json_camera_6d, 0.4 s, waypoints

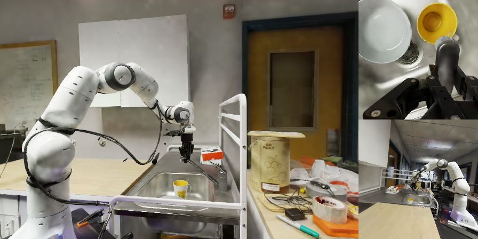R 46 242 1032, 1 100 3, 56 -3 83, 26. Camera 557, -1 -100 -4
{"arm": {"position": [0.046, 0.242, 1.032], "rotation": [-0.831, -0.011, 0.557, 0.557, -0.029, 0.830], "gripper": 0.026}}

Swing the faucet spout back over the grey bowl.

{"arm": {"position": [0.022, 0.249, 0.980], "rotation": [-0.951, 0.002, 0.311, 0.310, -0.041, 0.950], "gripper": 0.000}}
